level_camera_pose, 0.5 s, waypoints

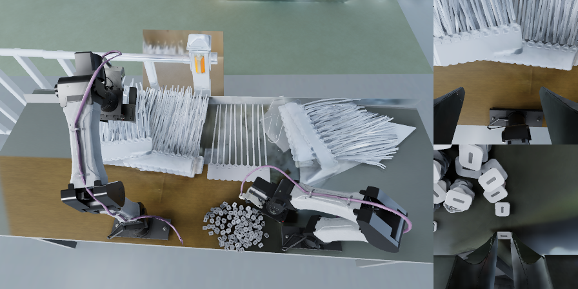R 237 956 227, -1 100 2, 46 -1 89, 15. L -302 651 465, 1 87 49, 100 1 -4, 87. Camera 969, 1 87 49, 100 -1 0
R559739307499600502546499589015 L424663366501587549600501496087

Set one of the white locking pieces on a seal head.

R558735307499600499546501589000
